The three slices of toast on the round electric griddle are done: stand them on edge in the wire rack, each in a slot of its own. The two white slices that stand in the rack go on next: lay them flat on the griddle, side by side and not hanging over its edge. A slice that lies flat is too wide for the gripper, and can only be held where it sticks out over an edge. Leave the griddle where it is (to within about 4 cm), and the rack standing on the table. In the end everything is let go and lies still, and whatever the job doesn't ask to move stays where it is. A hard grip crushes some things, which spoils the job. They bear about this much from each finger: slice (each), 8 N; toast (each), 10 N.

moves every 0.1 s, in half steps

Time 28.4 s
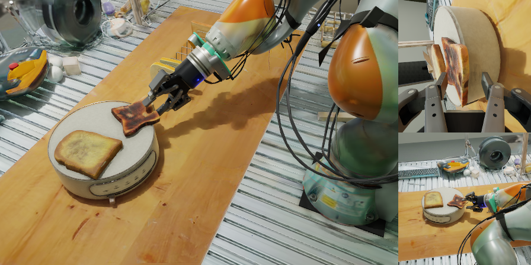C548 R459660415423547457458412477056e603549448

R474508484
R490484492501500502478
R503458501501500502478
R505450504500500500470
R498454504502500499484
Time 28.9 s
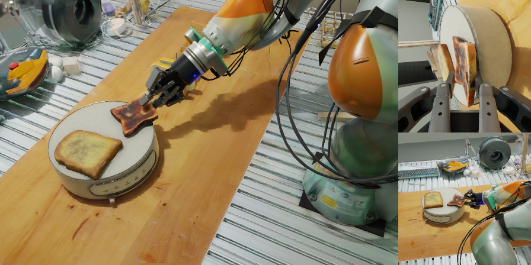C548 R457653414423547456459412478030e602546447

R493464497503498501479
R492472496503498501486
R496478498500500500487
R499480498
R500464500
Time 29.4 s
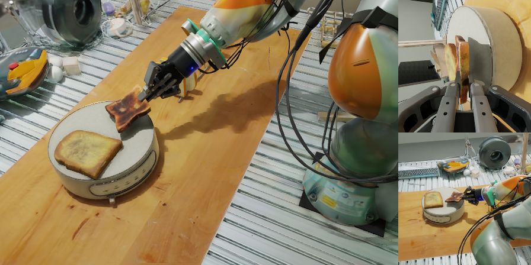C548 R456647413423547456459412478013e601539442

R500448500
R507448517513494491500
R514458532523488480500
R512460543531486474500
R510458544532486476500
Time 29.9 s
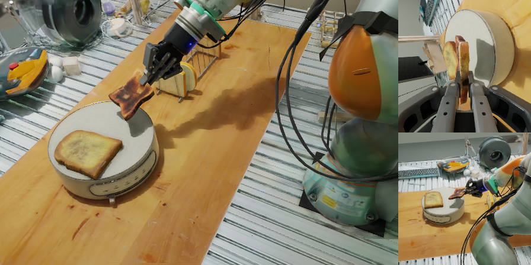C548 R460637418434562457449422464013e593522426

R510456544532486476500
R510456544530486477500
R510456539530486477500
R509456538529486475500
R507454536528486477500
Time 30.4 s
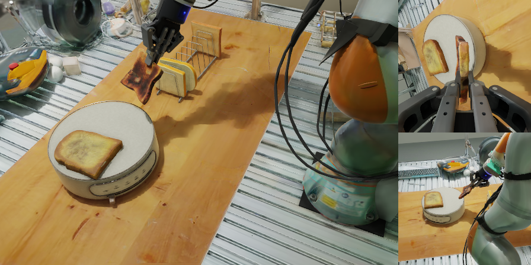C548 R464628428456584468440446441013e582510409

R506452537529486478500
R507454539528486477500
R506452534526486478500
R504454534526486478500
R505454533526486478500
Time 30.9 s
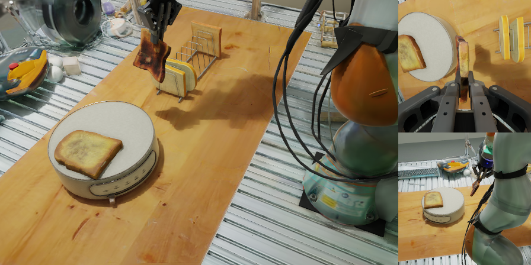C548 R469618438479597486439476425013e573509404

R496470515514490488500
R493488500
hold
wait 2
R510510537505498497500e494506509
R535534631518492490500e478522539
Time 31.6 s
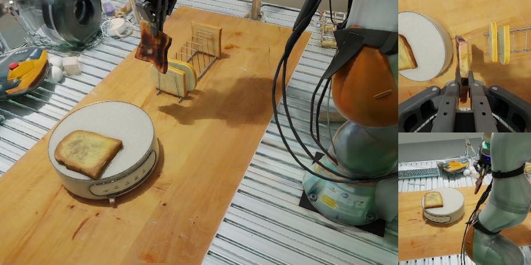C548 R470616446484599493442485420013e569510405

R574566730529488478500e460544573
R610586773533488466500e445560590
R618584746528488462500e445564583
R585558658517492472500e460548556
R534528561507498488500e482522524
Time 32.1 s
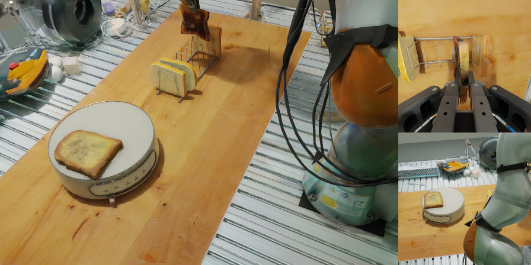C548 R493631498509598515451518414013e560521421

R502508511
R496498501
hold
hold
hold
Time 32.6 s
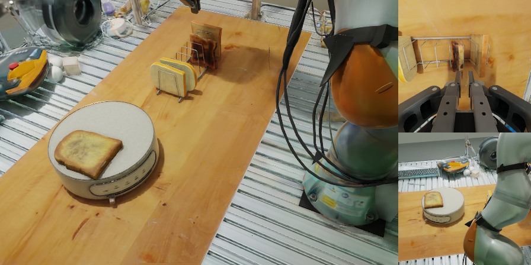C548 R493632499509598515452518414013e559522421

hold
hold
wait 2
R501504497e499500498
R506514491496498498500e492500496
R515526483492498496500e484502494
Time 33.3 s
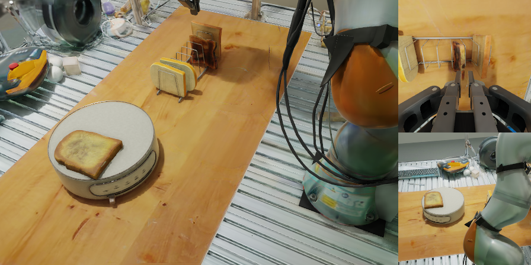C548 R493633498509599514453517413013e558522421

R523538480489500495500e474502491
R528548474487500495500e468504488
R534552475486500493500e459506486
R535552474484500494500e456508484
R536548478485500496500e453508481
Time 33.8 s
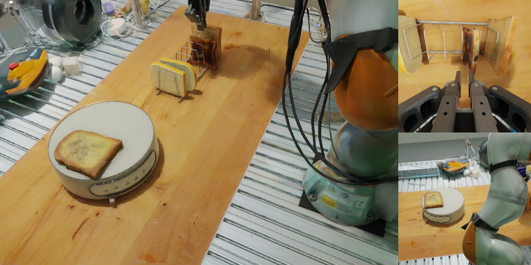C548 R498644491511599501455506411013e549522417

R536540485489502498500e452506475
R532530490493504500500e451506470
R529520497494504502500e453506469
R525510505497504502500e453508469
R523502513501504504500e454508468
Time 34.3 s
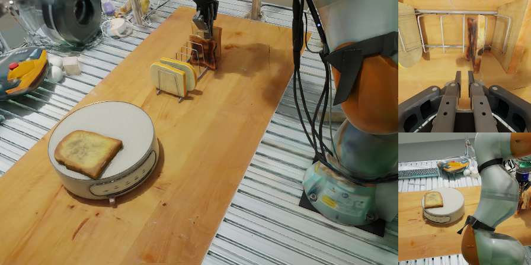C548 R503649489507600495453499412013e538524410

R516494516502504506500e460506466
R513486520504504507500e465506470
R511484519506502506500e471504471
R508484519508502504500e476504475
R506486515505502504500e480504482
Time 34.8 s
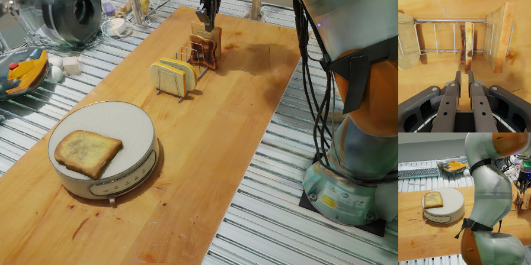C548 R504645494500600499452500412013e531525403

R506492508e489504491
R507500503e493502497
hold
hold
hold
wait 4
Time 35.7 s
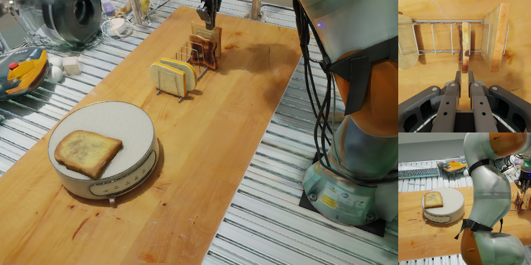C548 R504645494500600500451500413013e529525402

R500512500500504500518
R501524502500510500518
R501532502500512500518
R503532501500510500506
R503530501500510500500
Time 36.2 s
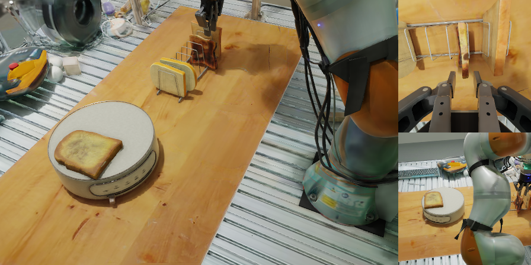C548 R504650495500600500445500417031e528527403

R503528501500510500500
R503524501500508500500
R503516501
R503514501
R501516502
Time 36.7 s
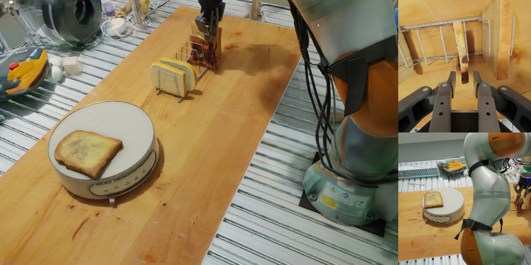C548 R504654495500600500441500419031e526528404

R502518499
R502518499
R502516499
R500514500
R500512500
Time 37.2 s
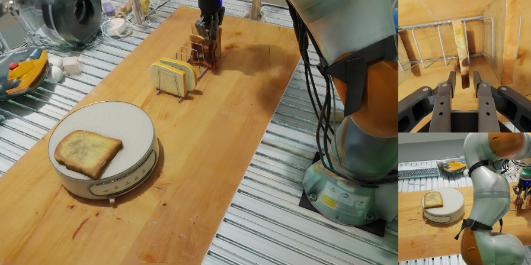C548 R504658495500600500441500419031e525530405

R503512501
R503512501
R503510501
R503510501
R503508501
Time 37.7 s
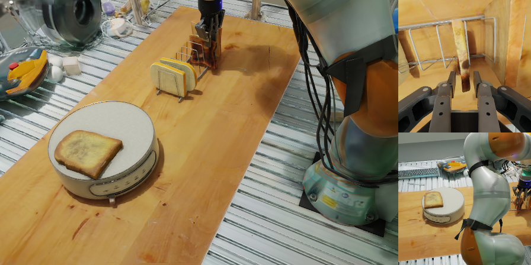C548 R504660495500600500441500419031e525530405

R503508501
R501508502
R503508501
R504508502
R504506502
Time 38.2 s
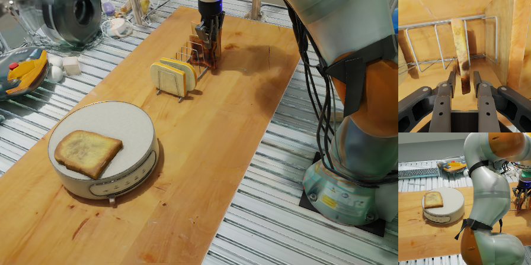C548 R504662495500600500441500419031e525531406

R501506502
R501508502
R501508502
R503506501500502500493
R503506501500502500493
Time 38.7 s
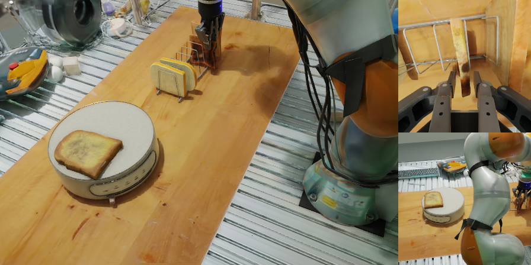C548 R504663495500600500441500419028e524531406

R503506501500500500493
R503504501500500500490
R503500501500500500491
R501500502500502500491
hold
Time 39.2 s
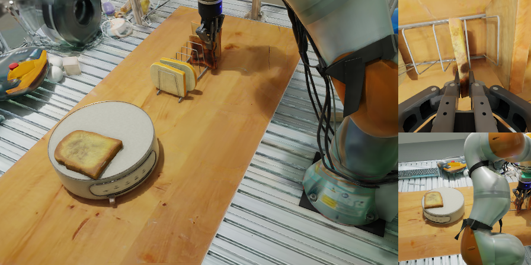C548 R504663495500600500441500419014e524531406

hold
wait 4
R500500500500500500506
R500502500500500500506
R500500500500500500496
R500500500500500500492
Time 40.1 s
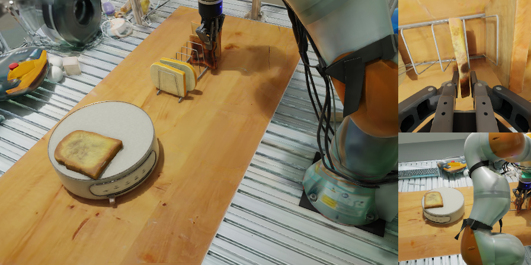C548 R504663495500600500441500419016e524531406

R500500500500500500492
hold
hold
hold
R500500500500500500506
R500500500500500500506
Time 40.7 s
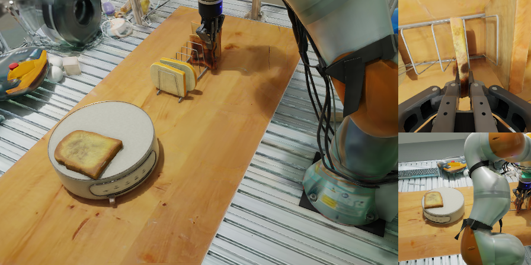C548 R504663495500600500441500419015e524531406

R500500500500500500496
R500500500500500500493
R500500500500500500492
hold
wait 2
R500500500500500500508
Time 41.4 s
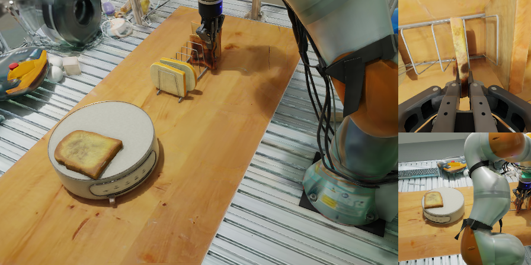C548 R504663495500600500441500419011e524531406

R500500500500500500508
hold
R500500500500500500494
R500500500500500500493
R500500500500500500493
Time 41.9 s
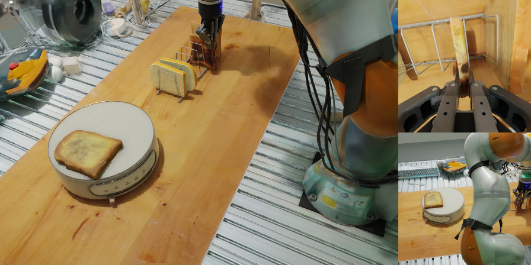C548 R504663495500600500441500419012e524531406

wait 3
R500496500
R500492500
R496478498509500499500
R491466497519500499500
R478460493520498501500
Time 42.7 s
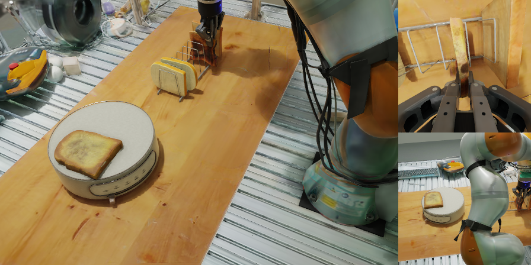C548 R504660495501600508440507420012e524528401

R477462494516498502500
R478470503510500500500
R476474507507500500500
R482484505
R491494501
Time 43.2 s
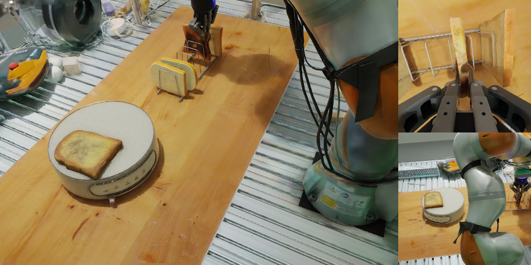C548 R499655495501599514440512421012e524526394

hold
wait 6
R500510500
R502522499
R502520496
R502514496497500499513
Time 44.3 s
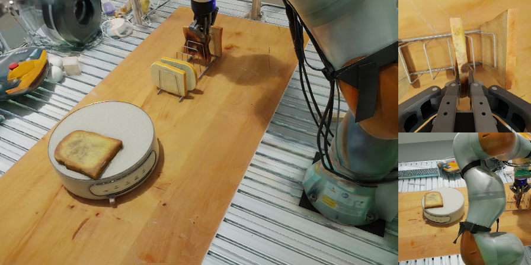C548 R499656496500599515441512420012e524526394

R502504499500500500513
R503474501500500500512
R502444499
R494446499500486500540
R490468492500472500540
